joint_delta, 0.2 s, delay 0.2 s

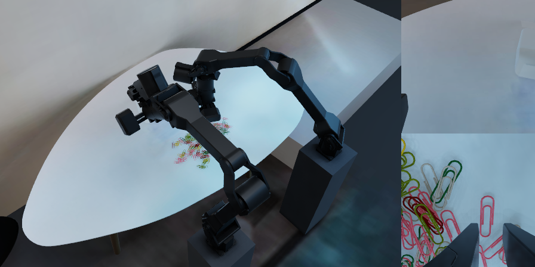R joints 30 132 111 -70 0 -32, 380 -28 29, -2 0 -100, 88 -47 -2, 13. L joints -2 70 73 -44 0 -1, 353 241 267, 75 -2 -66, -2 -100 1, 86. Camera -321 611 1077, 48 -42 -77, -66 -75 0

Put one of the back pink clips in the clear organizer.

R502515484530500506499 L500500500500500500501
